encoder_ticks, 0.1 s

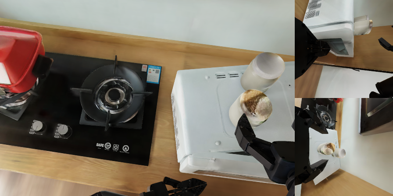R joints 7 -50 -25 -155 -124 60 -73, 371 -221 385, 79 14 -60, 16 -99 -1, 103. L joints 21 15 -40 -96 -9 -15 -15, 222 -161 110, 47 -87 -16, -88 -48 0, 0. Camera 158 -10 890, 36 8 -93, 23 -97 0
2124,1482,1762,288,638,2730,1223,103,2284,2223,1587,950,1942,1879,1874,0

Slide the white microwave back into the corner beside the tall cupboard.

2124,1482,1762,288,638,2730,1223,103,2261,2211,1557,970,1945,1883,1909,0
